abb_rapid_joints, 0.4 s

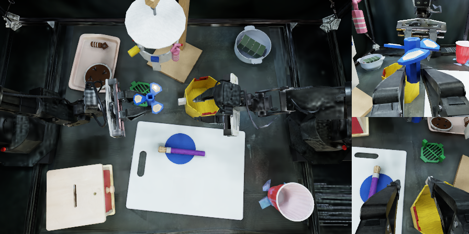R joints -8 -14 51 -27 -6 21, 42 -64 160, 6 83 -55, 100 -3 7, 39. L joints 7 8 63 -1 -78 0, 54 56 188, 12 -99 10, -99 -13 -1, 18. Camera -117 2 721, 24 -2 -97, -1 -100 1
T_ROB_R: MoveAbsJ [-8.3,-13.7,51.3,-27.4,-5.9,21.1], vmax, fine, tool0;
T_ROB_R: g_MoveTo 39.4;
T_ROB_L: MoveAbsJ [7.1,7.7,62.7,-0.6,-77.9,0.4], vmax, fine, tool0;
T_ROB_L: g_MoveTo 17.8;

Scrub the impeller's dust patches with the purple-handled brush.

T_ROB_R: MoveAbsJ [2.1,-7.5,44.6,-31.2,9.1,26.6], vmax, fine, tool0;
T_ROB_R: g_MoveTo 40.3;
T_ROB_L: g_MoveTo 0.0;
